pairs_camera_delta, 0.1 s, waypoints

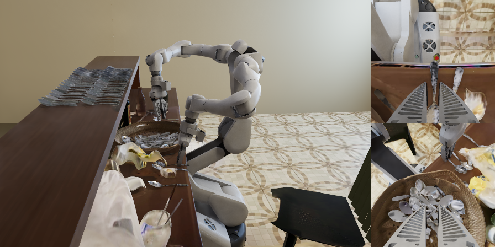R -142 -38 1915, 11 99 9, -69 14 -71, 27. L -36 210 1750, -25 92 31, 8 34 -94, 27. Camera 814, 0 -94 -34

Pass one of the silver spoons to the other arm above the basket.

R: position x=+0 y=+0 z=+0 rotation rx=-0.1 ry=-0.1 rz=+0.2 grip=+1 | L: position x=+0 y=+0 z=-1 rotation rx=+0.1 ry=+0.1 rz=-0.4 grip=-12
